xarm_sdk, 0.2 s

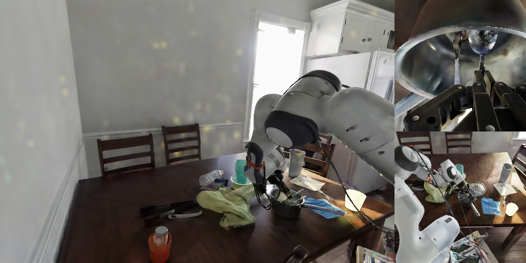R 404 367 70, 38 -49 -78, 77 64 -3, 8. Camera -560 196 592, 76 60 -23, 62 -78 2
arm.set_servo_cartesian([404.1, 366.9, 70.4, -177.7, 38.5, 131.4])
arm.set_gripper_position(79)

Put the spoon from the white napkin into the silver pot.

arm.set_servo_cartesian([405.3, 371.3, 64.9, -179.6, 37.1, 129.7])
arm.set_gripper_position(0)
